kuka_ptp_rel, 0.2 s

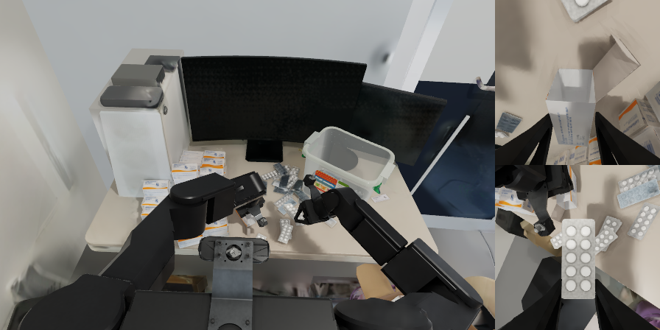R joints -39 42 45 -97 -74 -9 69, 460 -177 175, 22 49 -84, 48 -81 -34, 33. L joints 68 10 -96 30 -42 -62 15, 579 -3 48, 25 7 -97, -55 83 -8, 45. Camera -124 -22 945, 73 2 -69, 4 -100 1

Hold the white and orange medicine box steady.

R: PTP_REL {A1 0.02, A2 0.06, A3 0.15, A4 0.04, A5 -0.29, A6 0.29, A7 -0.14}
R: GRIP(27.8)
L: PTP_REL {A1 -0.05, A2 0.21, A3 0.00, A4 -0.34, A5 -0.02, A6 -0.07, A7 -0.25}
L: GRIP(39.5)
